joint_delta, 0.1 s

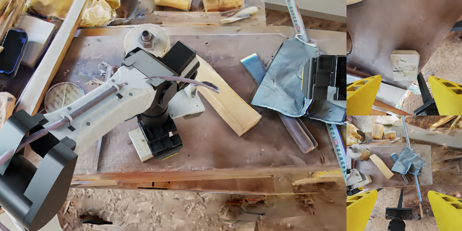R joints -12 76 97 -85 -6 -10, 270 -268 318, 46 2 -89, 1 -100 -1, 94. L joints -36 103 74 -61 1 26, 258 41 81, -1 0 -100, -89 -46 0, 89. Camera -32 -10 927, 35 2 -94, 5 -100 0

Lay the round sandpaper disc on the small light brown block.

L512480480508481508489
